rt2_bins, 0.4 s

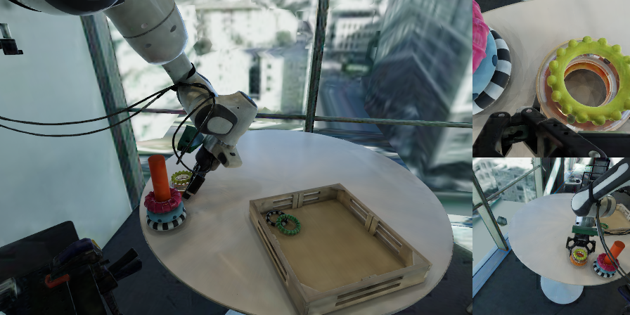R 513 211 11, -44 35 -83, 64 77 -1, 84. Camera 206 -425 495, 55 69 -48, 78 -63 -1

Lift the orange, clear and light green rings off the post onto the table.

0 128 127 127 128 128 128 87
